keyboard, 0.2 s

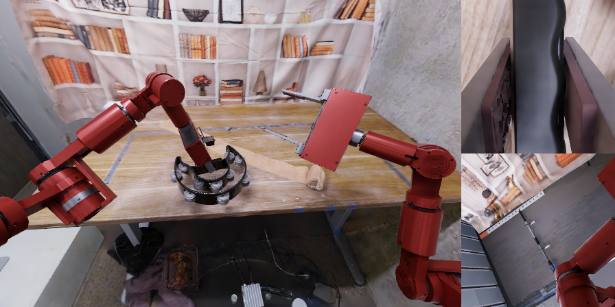R 119 232 447, -79 -1 62, -40 78 -49, 94. L -68 442 480, 31 94 12, 36 0 -93, 17. Base. Head 0 39. Camera 512, 0 63 78, 100 0 0

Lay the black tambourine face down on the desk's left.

R> x1 L> a6 r5 w9 q5 l4 x17 B 0 0 -0.1
